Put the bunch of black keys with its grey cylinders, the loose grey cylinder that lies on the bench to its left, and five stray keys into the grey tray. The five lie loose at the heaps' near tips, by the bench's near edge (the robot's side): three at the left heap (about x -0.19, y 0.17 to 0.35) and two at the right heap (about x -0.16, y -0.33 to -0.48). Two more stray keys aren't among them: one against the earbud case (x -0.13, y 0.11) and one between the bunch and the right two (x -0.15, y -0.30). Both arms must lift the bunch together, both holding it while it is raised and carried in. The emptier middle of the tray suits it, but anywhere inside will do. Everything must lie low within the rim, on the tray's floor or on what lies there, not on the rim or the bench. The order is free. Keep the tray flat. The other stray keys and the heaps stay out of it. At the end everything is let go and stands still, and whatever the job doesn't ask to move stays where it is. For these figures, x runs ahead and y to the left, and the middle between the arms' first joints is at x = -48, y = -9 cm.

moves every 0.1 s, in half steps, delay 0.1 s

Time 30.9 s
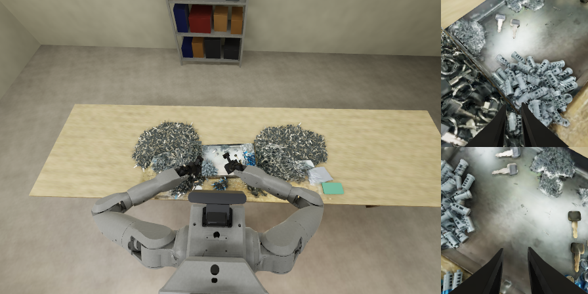C564 R515819367474587542585499553029e621759288 L465815365541578547574501433018e359744277

R448484485498496499500 L450506434
R444492474496494499500 L449504435497498500500
R444500464494492498500e472492539 L449504435
R442502463492492497500e473484548 L450504434496498502500
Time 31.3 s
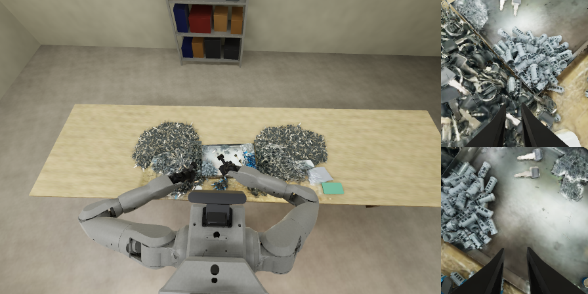C564 R506817364475588540583499555027e616759293 L456815353540579547576501435018e351735268

R445492473494494498500 L447504434
R445480490498496499500 L450502434499498502500
R444490477497496498500e466488544 L449502435499496502500
R444502464494494498500e468480548 L450506434
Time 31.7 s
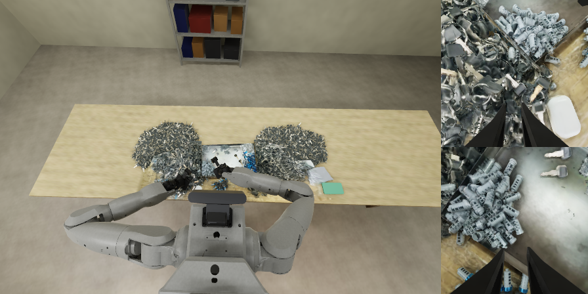C564 R497817358476590536582499558027e610758300 L447815342539579547577501436018e345725260

R446498471494494498500 L449504435
R447486487497494498500 L448502437499498502500
R445496476497494498500e459486544 L447504434
R449506468497496498500e461480544 L452504438
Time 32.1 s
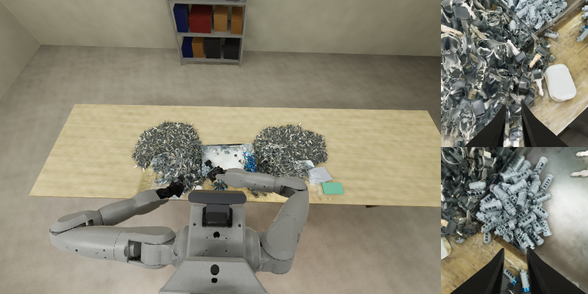C564 R487817352476592531579500561027e604757307 L437816331538579548578501437018e341714253

R467500484 L467504457496498502500
R473498502 L476508466
R480510497e482492517 L482510468
R483518492e482492517 L481512465
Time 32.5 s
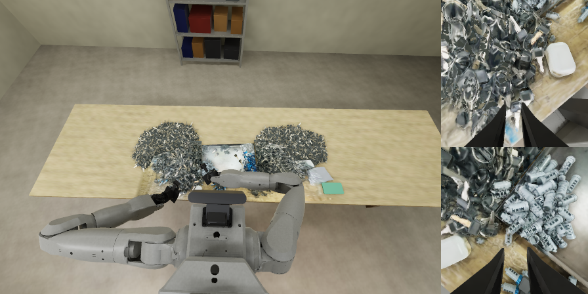C564 R480818348476592530578501562027e599755313 L431817323537580548578501438018e340707249

R483512489 L479512469
R487502497 L488506483
R493506500 L495510491
R498512499 L498514493
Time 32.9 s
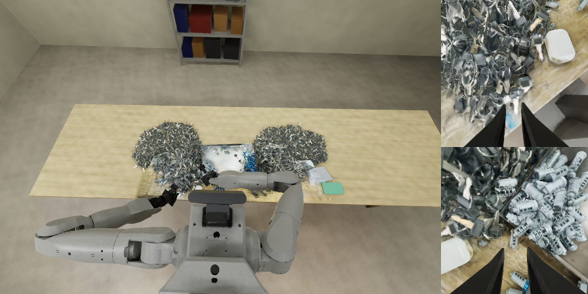C564 R478821346477593530578500562027e596754314 L428818319537580548578501438018e339704247

R500514500 L500518493
R498512499 L500520493
R498514496 L503518492
R498514496 L502520491
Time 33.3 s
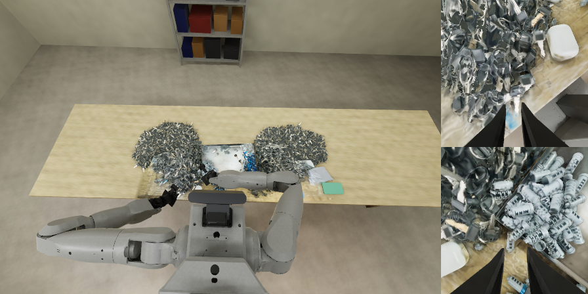C564 R478822348477592531579499562027e596754314 L427821318537580548578501438018e339705247

R498510496 L502514494
R498508496 L502508497
R498506493 L502502497
R498506493 L502502497
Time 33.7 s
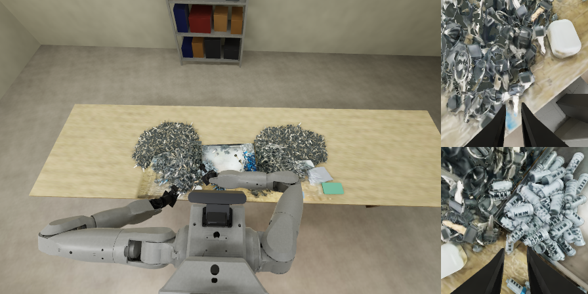C564 R478823348477592531579499562027e596754314 L427823318537580547578501438018e340706247

R498506493
R499506494
R499504494
hold
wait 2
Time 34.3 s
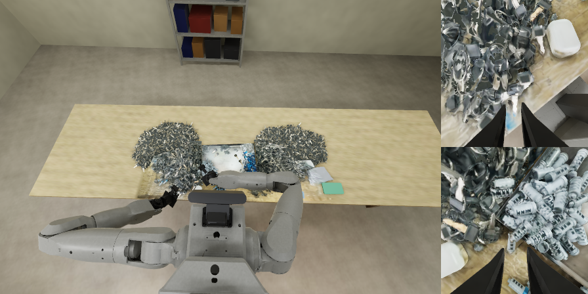C564 R478823347477592530579499562027e596755314 L427823318537580547578501438018e340707248

R498506499499504502494 L500506500
R498510496499508502494 L500512500
R496516492498512499500 L500516500
R496516492498512499500 L501516498
R494510495500508500500e484464538 L503514500
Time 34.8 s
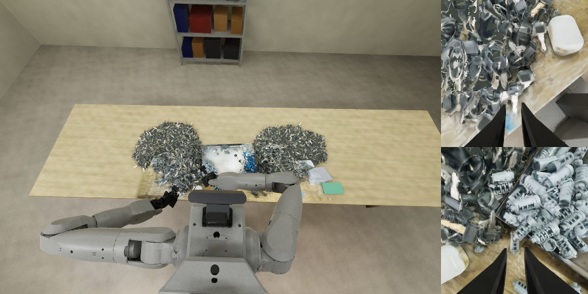C564 R478827344478593530582501557021e595755314 L427825317537580547578501438018e340708248

R493492515504508501500 L502510501
R498494519 L500510503501498498500
R497500513e495508496 L499512502
R501512506500502500500e501522483 L500514500
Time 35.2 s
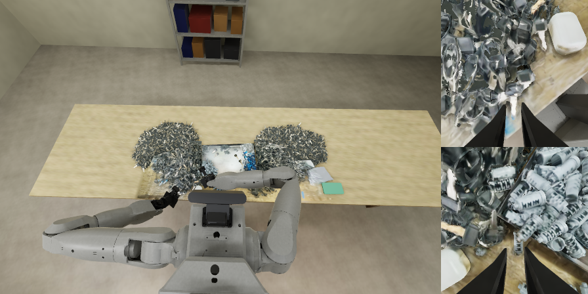C564 R477828346479592532584500554021e592750320 L428827317537580547578500438018e340710248

R503522492 L500516500
R505524491498502499500 L500512503
R504514498 L499510502
R503508502 L499508502
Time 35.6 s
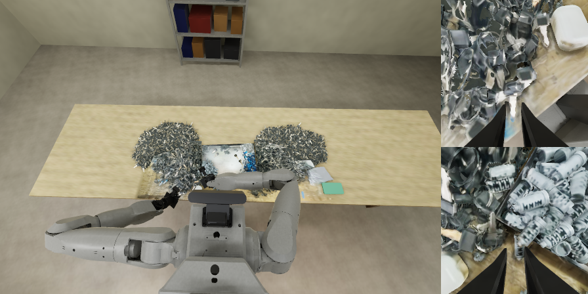C564 R476830345480593532585501553021e592753318 L428830317538580547578500438018e341712249

R502506504 L499508502
R502508501e501524478 L499508502
R500510500e502530474 L499508502
R502516491 L499508502
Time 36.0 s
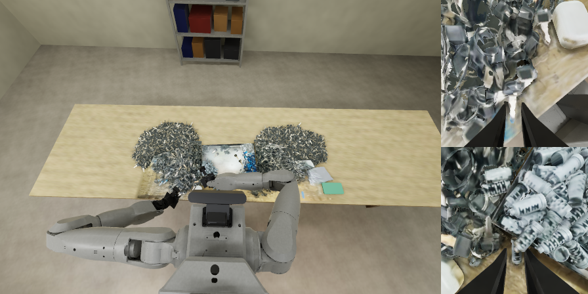C564 R476831347479592533585500552021e592755316 L428831317538580547578500438018e341713249

R500500500500500500500 L500500500
R500500500
hold
hold
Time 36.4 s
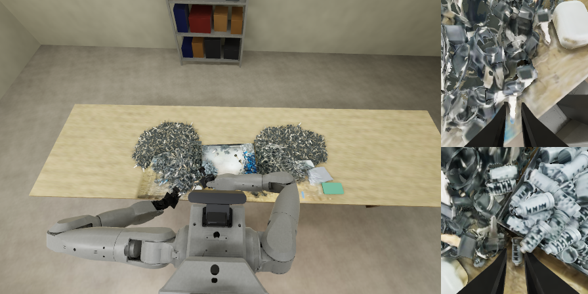C564 R475832346479592533585501552021e591757314 L428831317538580547578500438018e341713249

hold
R504502498
R501504498 L500500500500500500482
R501508498 L500500500500500500482
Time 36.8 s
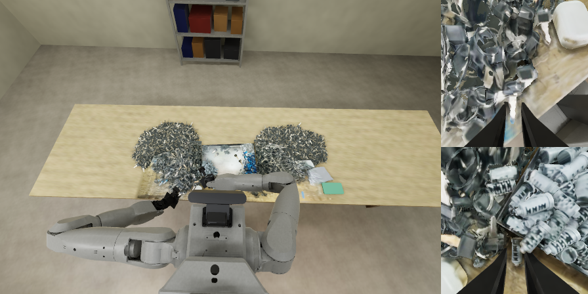C564 R475832346479592533585501552021e591757314 L428831317537580548579500438013e341713249

R501510498 L501500498500500500493
R500500500
hold
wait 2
R500502500500500500480
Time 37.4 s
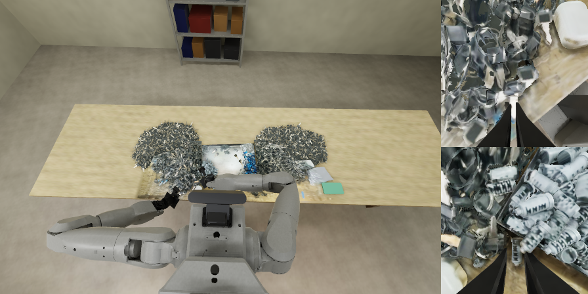C564 R475832346479592533585500552021e591757314 L428831317537580548579500438005e341713249

R500502500500500500480
R502502501500500500490
R502502501500500500490
R502502501500500500490
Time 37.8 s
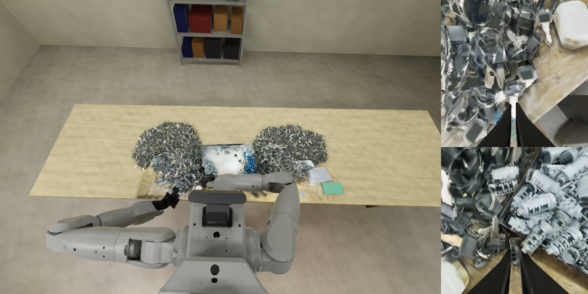C564 R475832346478592533585501553011e591756315 L428831317537579548579500438005e341713249

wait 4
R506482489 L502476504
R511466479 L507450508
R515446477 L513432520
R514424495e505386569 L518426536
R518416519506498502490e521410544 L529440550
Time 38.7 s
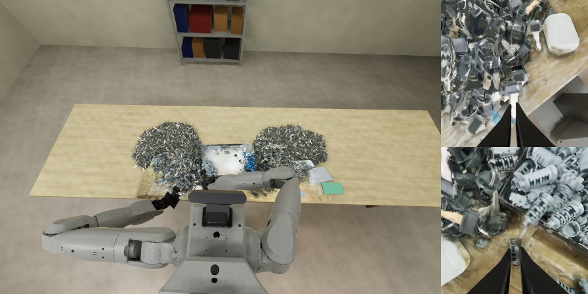C564 R478830340480593531585501552011e593748321 L430824317537581546579499438005e340710249

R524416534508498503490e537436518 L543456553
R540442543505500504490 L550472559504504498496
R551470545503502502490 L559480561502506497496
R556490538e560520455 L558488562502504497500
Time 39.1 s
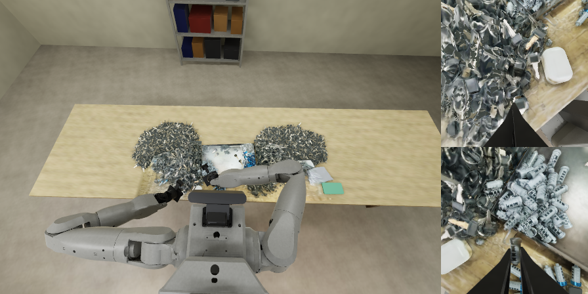C564 R483817347478591535585501552011e598737324 L437817326537580546578500437000e341713252

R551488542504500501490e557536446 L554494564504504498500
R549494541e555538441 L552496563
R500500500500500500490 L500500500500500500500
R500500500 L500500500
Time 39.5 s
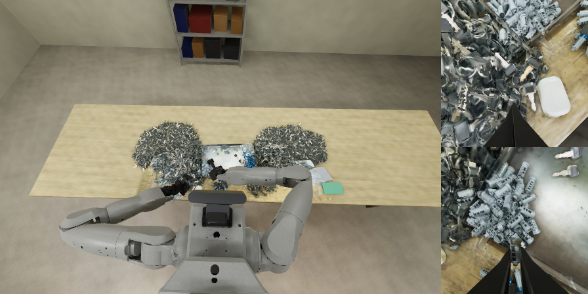C564 R493816355479590537586499552011e607741317 L447817336539580546576500435000e344723257

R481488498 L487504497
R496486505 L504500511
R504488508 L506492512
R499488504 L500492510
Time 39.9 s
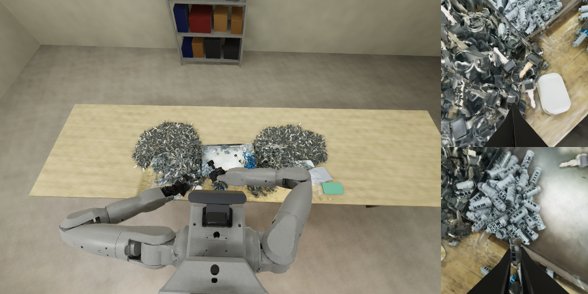C564 R491818353478591535585501553011e607742316 L445818334538581545577500436000e344723257

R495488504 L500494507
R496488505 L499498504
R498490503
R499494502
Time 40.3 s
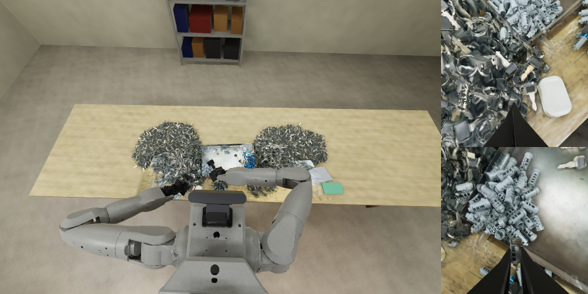C564 R491817354478591535585501553011e607742316 L446818335538580546577500436000e344723258

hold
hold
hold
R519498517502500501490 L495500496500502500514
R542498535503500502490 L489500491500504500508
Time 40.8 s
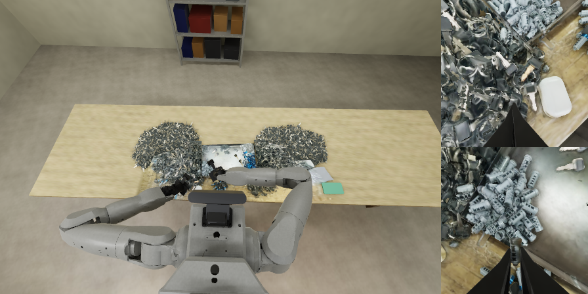C564 R491816354477591536585501553011e608742316 L446817335538580546577500436001e344723257

R562498550504502501490e546512457 L483500487502504501509
R571500555506504499490e547520448 L477502485502504501500
R568508550 L479504479500504500507
R571528529497502500490 L479504479499504502506
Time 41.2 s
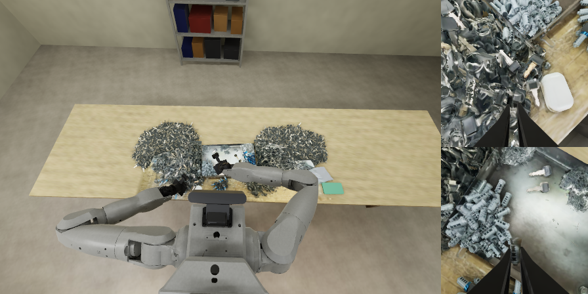C564 R500812366475588541585499553011e614741311 L443817334540579546575501434010e343720256

R566514538e537502465 L479504479499504502509
R567502551504502501490e534502466 L481502478500504500506
R567504551 L480504477500504500509
R568516540502502501490 L478506476499504502507
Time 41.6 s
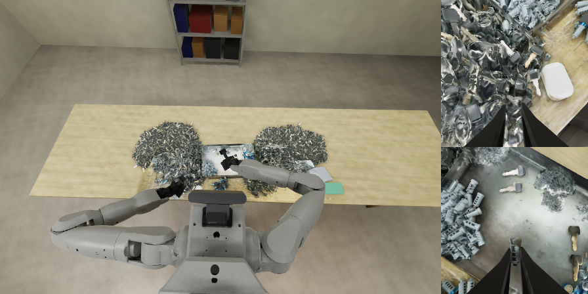C564 R512812374474587542585500553011e621741305 L439817331541579545573501432020e342716254

R567508544 L477506477
R568504550504502501490 L479506479500504500500
R567502554e522492481 L481510478
R567502554506502499490e519496482 L480514480499504502500
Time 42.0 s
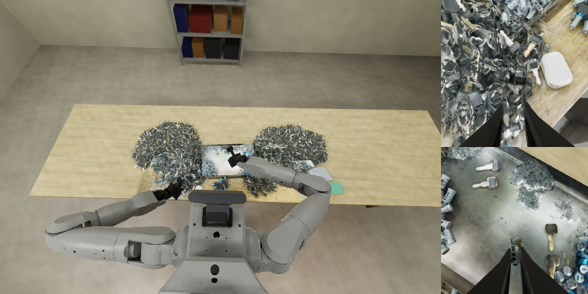C564 R524815381473586542585501553011e626738302 L436817328542579545572501430024e341712252

R565514550 L483518482
R559528538502502501490 L486520489499504502500
R540524523 L489516491
R527524521 L495514494
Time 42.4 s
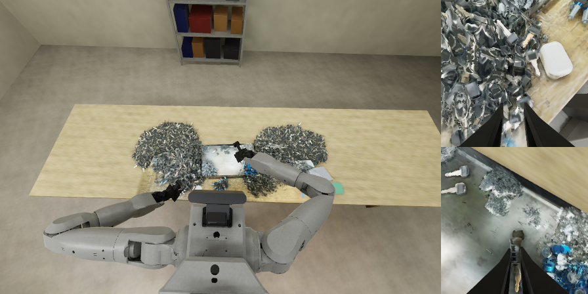C564 R535817390473585545585500553011e629737300 L434819326543579544570501429024e340711251

R519532517502500501490 L498514496
R518534516 L499516494
R516530512502502501490e496520492 L500512493
R508528506e495522491 L500510493
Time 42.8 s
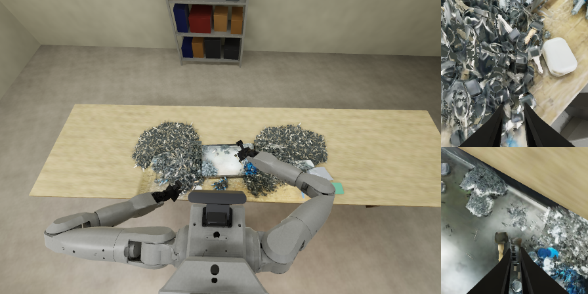C564 R540820395473584546585499552011e629737299 L433821326543579543570501428024e341711251

R501530498 L499510494
R498528496 L501510496
R500522500 L501508496
R502520501 L501508496
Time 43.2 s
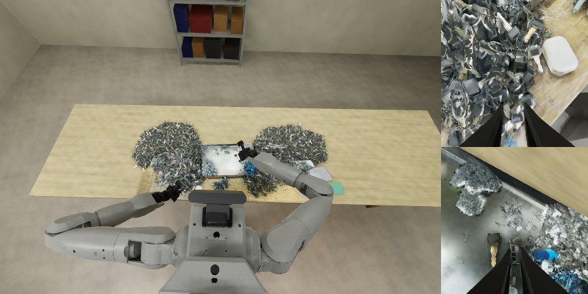C564 R541824396472584547586499552011e628739299 L433822326543579543570501428024e341712251

R502522501 L499508494
R500520500 L499508494
R497516498500498500514 L499506494
R495508496500498500514 L499506494
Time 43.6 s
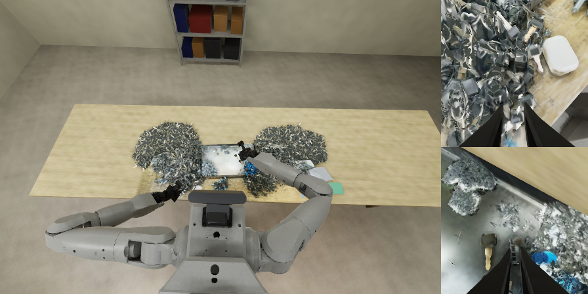C564 R542826396472584547586499552011e627740299 L433822326543579543570501428024e341712251

R497506498500500500513 L501506496
R497506498 L501506496
R495506496 L501504496
R497506498
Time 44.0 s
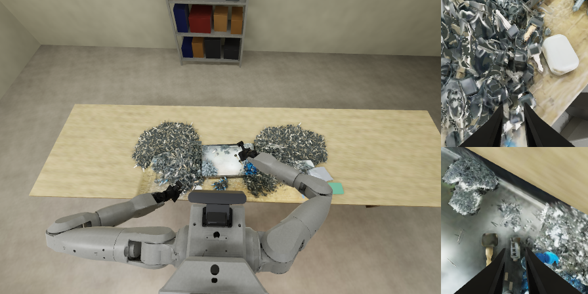C564 R541826396472584547585499552024e627740299 L433823325543579543570501428024e341712251

R500504497
hold
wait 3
L501506498500504500493
L504512498500508500493
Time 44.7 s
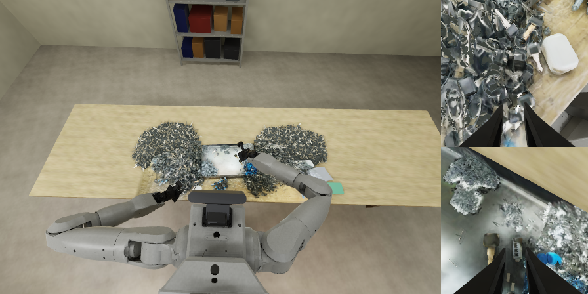C564 R541827396472584547585500552024e627740299 L433823325543579543569501428023e341713251

L506516499500510500495
L508514499500510500500
L508514499500510500500
L504508501500506500500
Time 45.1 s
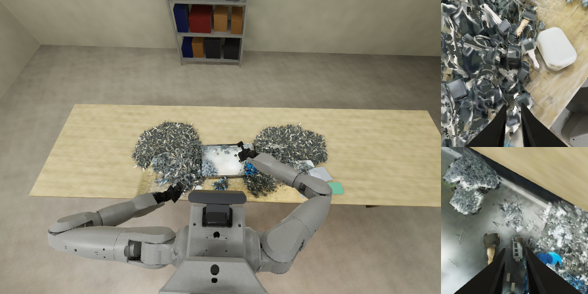C564 R541827396472584547585500552024e627741299 L434826324546579540564501423017e341714252

L502510501500504500500
L502510501
L502514501
L503516502498502499500
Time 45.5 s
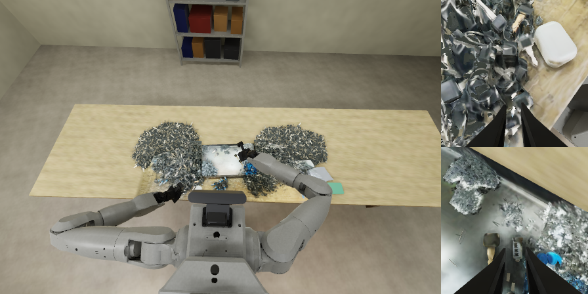C564 R541827396472584547585500552024e627741299 L434828324547580538562501422017e342716252

L503514502
L500510503
L500506503
L502508501
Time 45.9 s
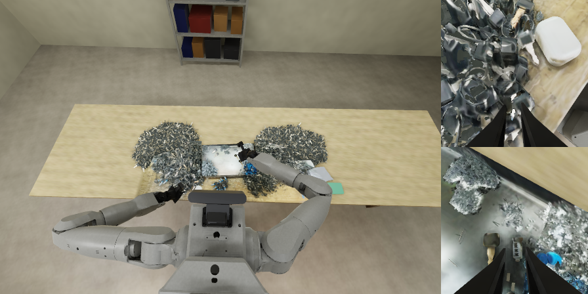C564 R541827396472584547585500552024e627741299 L435830324547580537561501421017e342718253

L502508501
L503508500
L502508501
L502508501
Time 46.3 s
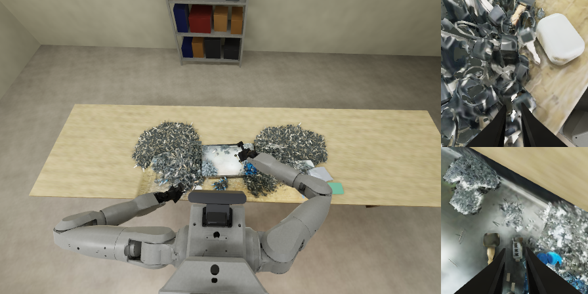C564 R541827396472584547585500552024e627741299 L435831324547580537561501421017e342719253

L500500500
hold
L504504498
L507504498
